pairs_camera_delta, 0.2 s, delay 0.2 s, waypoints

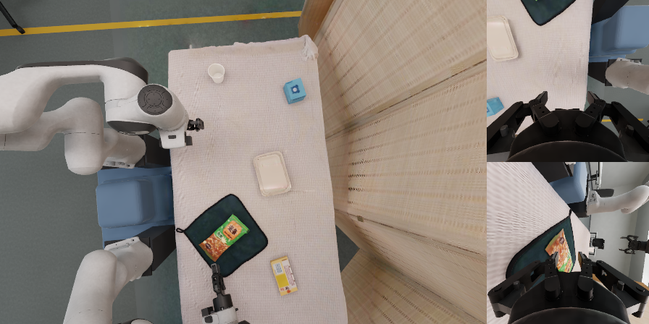R -118 454 1029, -27 -84 48, -12 -46 -88, 43. L -208 -114 852, -5 7 100, -100 8 -5, 85. Camera 1140, 1 -7 -100

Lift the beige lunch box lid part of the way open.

R: position x=+40 y=-42 z=-27 rotation rx=+1.0 ry=+0.8 rz=+11.1
